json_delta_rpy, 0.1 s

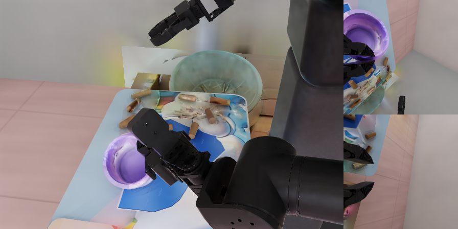R 377 -326 177, 79 24 -56, 29 -96 -1, 42. L 317 85 124, 56 -74 -37, -58 -67 47, 8. Camera 189 621 587, 11 -80 -58, -99 -14 0

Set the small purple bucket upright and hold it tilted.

{"right": {"grip": 0.43}, "left": {"position": {"x": -0.7, "y": -7.9, "z": -2.4}, "rotation": {"roll": 4.6, "pitch": -2.9, "yaw": -1.9}, "grip": 0.00}}
